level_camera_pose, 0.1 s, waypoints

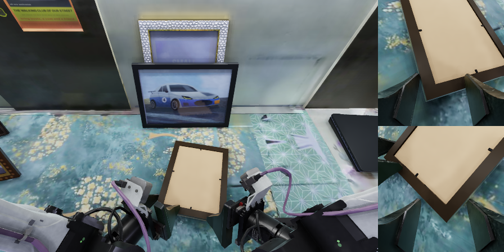R 86 498 122, -60 48 63, 80 38 47, 67. L -56 503 149, 53 29 80, 84 -27 -46, 66. Camera 548, 1 78 63, 100 -1 0
R522625280440548563580538547067 L486626287553529580584473454066

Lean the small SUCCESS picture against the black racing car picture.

R518612279430545555570558542066 L490618283568532566573461444067
